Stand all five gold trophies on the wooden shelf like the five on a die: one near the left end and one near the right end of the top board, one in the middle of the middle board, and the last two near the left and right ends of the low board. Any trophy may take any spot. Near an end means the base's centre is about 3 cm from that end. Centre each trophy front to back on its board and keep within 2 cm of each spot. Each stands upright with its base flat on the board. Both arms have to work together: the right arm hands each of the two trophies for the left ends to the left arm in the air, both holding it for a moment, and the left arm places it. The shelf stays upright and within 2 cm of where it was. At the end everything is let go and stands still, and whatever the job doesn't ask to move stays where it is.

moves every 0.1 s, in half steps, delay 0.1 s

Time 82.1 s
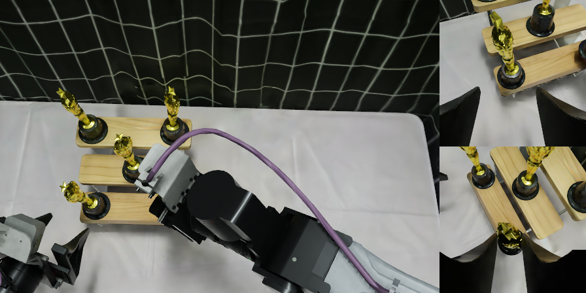C570 R481662291426551544551500586028 L442672284535532588593500463063

R493518509
R497526510496504498490
R499530508496504498490
R499532508496504496490
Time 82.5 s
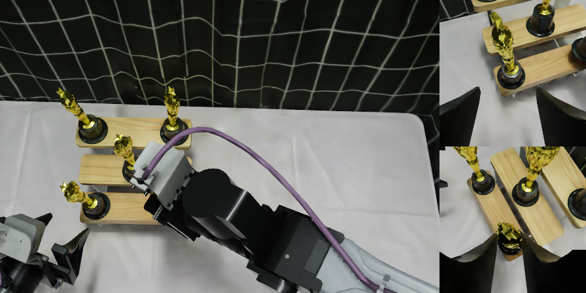C570 R479662292426549545551500586028 L442672284535532588593500463063

R503534506496504496490
R508532505494504495490
R510528503494504495490
R510530501494504495490
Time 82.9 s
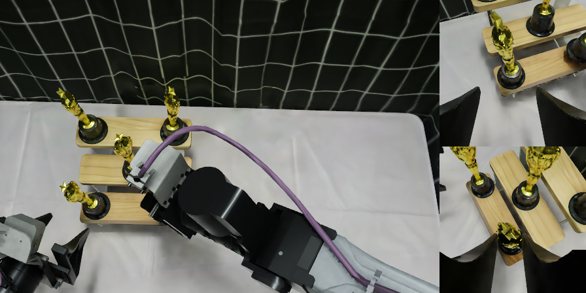C570 R478663293425549545552500586028 L442672284535532588593500463063

R510528499494502495490
R510530499494502495490
R510528499494504495490
R508524499496502496490
R506516499
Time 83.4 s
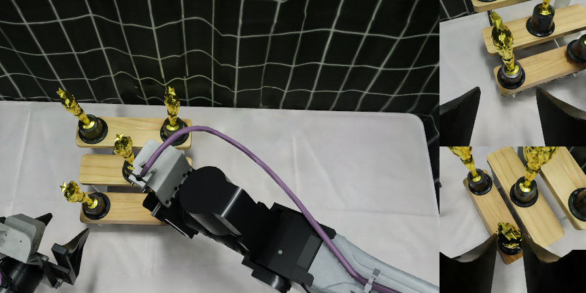C570 R479665293426550545552500585028 L442672284535532588593500463063

R502508500
hold
hold
hold
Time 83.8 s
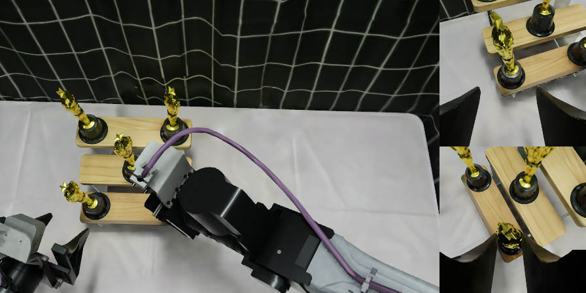C570 R479667293427551545553500585028 L442672284535532588593500463063

hold
R500500500500500500533
R500500500500500500533
R500500500500500500527
hold
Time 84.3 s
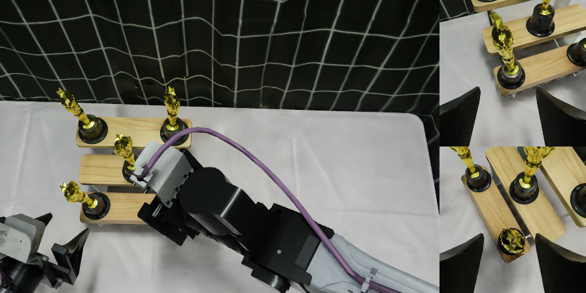C570 R479666293427551545553500585059 L442672284535532588593500463063

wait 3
R509492495
R517484490
R530470481
R536452478
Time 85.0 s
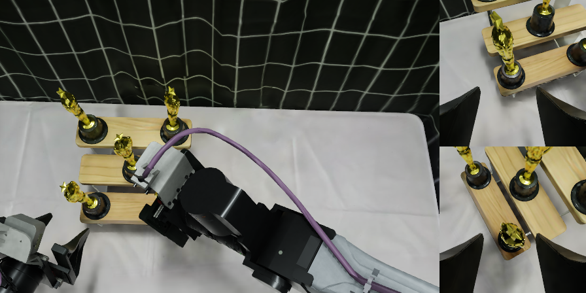C570 R481667292428553545553500585060 L442672284535532588593500463063

R547434471
R554424467
R532430479505500509500
R509438495507500511500
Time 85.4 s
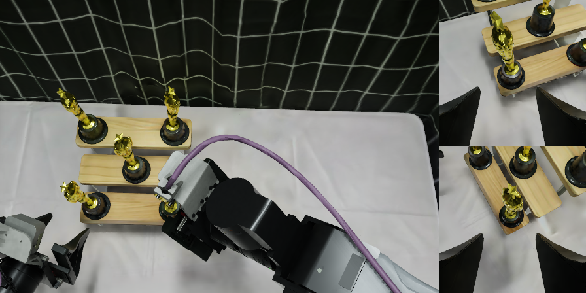C570 R490661287429555544553500585060 L442672284535532588593500463063

R498462500503500506500
R498474500
R496472500
R496472502503500506500
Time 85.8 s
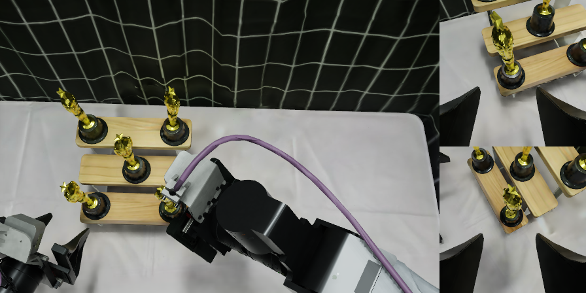C570 R490658286428553544553500585060 L442672284535532588593500463063

R498476502
R498484500
R500486500
R500492500
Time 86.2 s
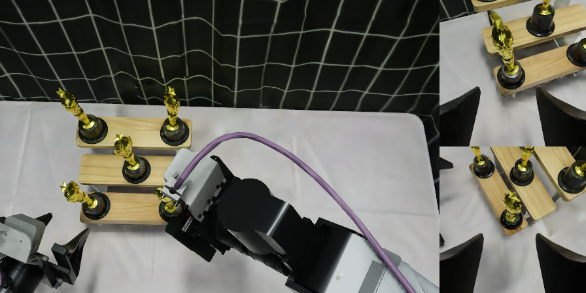C570 R490656287427552545553500585060 L442672284535532588593500463063

hold
hold
hold
hold
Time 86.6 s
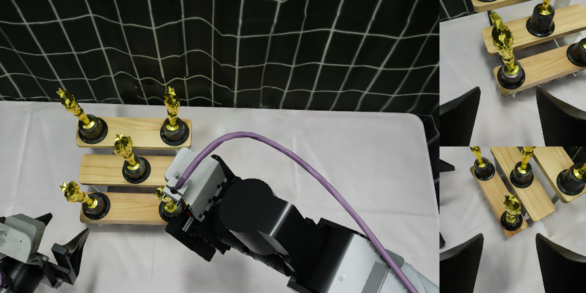C570 R490655287427551545553500585060 L442672284535532588593500463063

hold
hold
hold
hold
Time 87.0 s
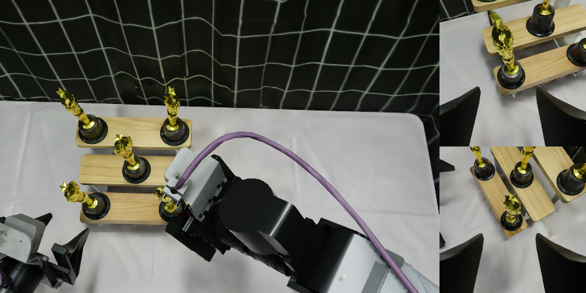C570 R490655287427551545553500585060 L442672284535532588593500463063

hold
hold
hold
hold
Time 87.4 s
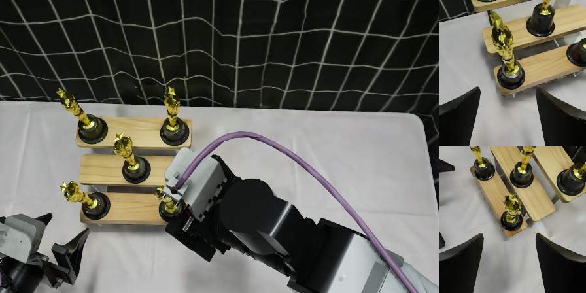C570 R490655287427551545553500585060 L442672284535532588593500463063

hold
